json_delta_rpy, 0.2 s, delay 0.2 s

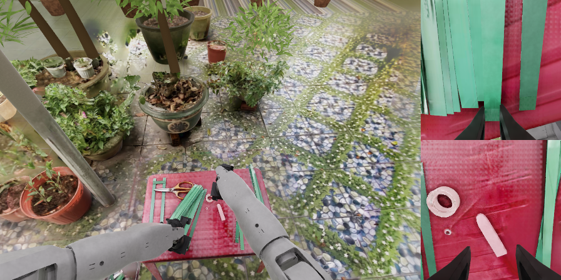R 579 -2 79, 0 -1 -100, -17 -99 1, 45. L 393 189 12, -1 1 -100, -34 -94 0, 14. Base. Camera 160 58 979, 66 0 -76, 0 -100 0

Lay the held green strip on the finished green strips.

{"right": {"grip": 0.50}, "left": {"position": {"x": 8.9, "y": -0.7, "z": 19.3}, "rotation": {"roll": 1.4, "pitch": -0.4, "yaw": 2.8}, "grip": 0.00}}
